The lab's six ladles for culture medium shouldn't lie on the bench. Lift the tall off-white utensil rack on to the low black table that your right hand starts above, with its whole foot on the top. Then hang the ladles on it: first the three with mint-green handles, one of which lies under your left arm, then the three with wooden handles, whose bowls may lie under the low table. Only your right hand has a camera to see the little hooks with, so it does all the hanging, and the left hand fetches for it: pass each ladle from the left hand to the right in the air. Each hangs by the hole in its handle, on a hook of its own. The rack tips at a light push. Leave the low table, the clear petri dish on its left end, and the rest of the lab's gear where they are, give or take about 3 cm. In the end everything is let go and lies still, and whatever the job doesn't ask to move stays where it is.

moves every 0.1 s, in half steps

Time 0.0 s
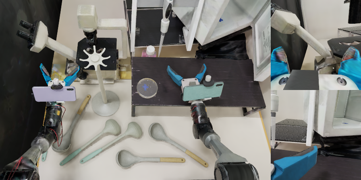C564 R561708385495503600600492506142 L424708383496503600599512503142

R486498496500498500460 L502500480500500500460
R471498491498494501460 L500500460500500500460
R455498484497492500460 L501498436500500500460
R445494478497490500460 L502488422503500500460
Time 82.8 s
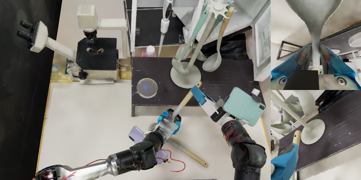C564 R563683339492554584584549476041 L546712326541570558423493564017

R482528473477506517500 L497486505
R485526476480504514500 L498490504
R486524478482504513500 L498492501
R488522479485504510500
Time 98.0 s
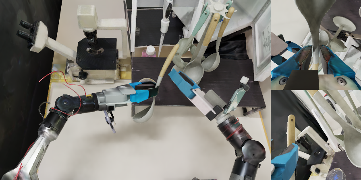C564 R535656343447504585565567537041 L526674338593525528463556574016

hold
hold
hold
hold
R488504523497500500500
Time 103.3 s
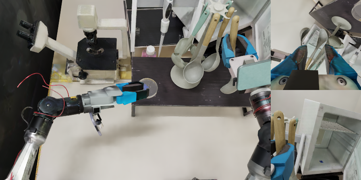C564 R575631361493505600597476508020 L515671335593524528463556574040

R511504507
R511504507
R508502506
R505500503
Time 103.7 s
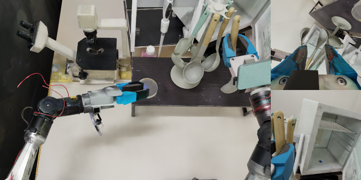C564 R576631362494504600597476507020 L515671335593524528463556574040

hold
hold
hold
R506508500
R508514501
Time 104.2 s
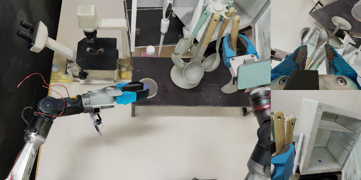C564 R577632362494505600597475507020 L515671335593524528463556574040

R501514507
R493504511
R489496512
R489496509
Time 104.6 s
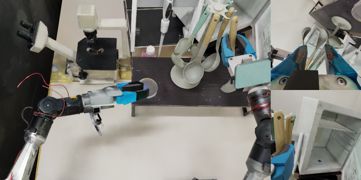C564 R577634364494504600597475507020 L515671335593524528463556574040

R494500508
R495502507
R495504507
R494502508
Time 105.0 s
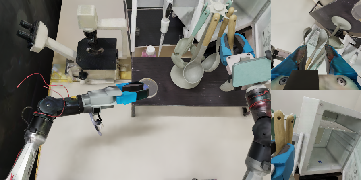C564 R576634365494504600596474507020 L515671335593524528463556574040

R493502511
R493502511
R497502505
hold
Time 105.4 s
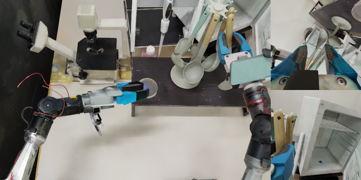C564 R575635367494505600596474507020 L515671335593524528463556574040

hold
hold
hold
hold
R495502504503502503490
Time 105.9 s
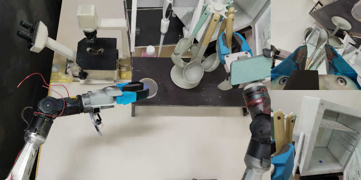C564 R575635367494505600597475507020 L515671335593524528463556574040

R491504508504504505490
R490508513508504506490
R490504513515504508490
R492500512519504510490
